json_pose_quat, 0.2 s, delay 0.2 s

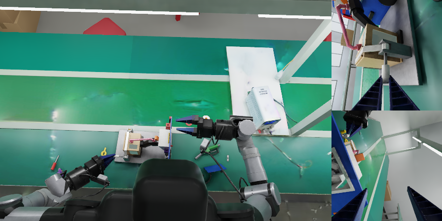R 394 -69 265, 4 99 -11, 20 10 98, 69. L 291 238 73, 58 -73 -35, -50 2 -87, 13. Camera 30 -11 1227, 41 0 -91, 3 -100 1
{"right": {"position": [0.394, -0.069, 0.265], "rotation": [0.051, -0.087, -0.739, -0.666], "gripper": 0.069}, "left": {"position": [0.291, 0.238, 0.073], "rotation": [0.081, -0.414, 0.709, -0.565], "gripper": 0.013}}

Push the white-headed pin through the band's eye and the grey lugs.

{"right": {"gripper": 0.070}, "left": {"position": [0.291, 0.230, 0.073], "rotation": [0.080, -0.416, 0.708, -0.565], "gripper": 0.000}}
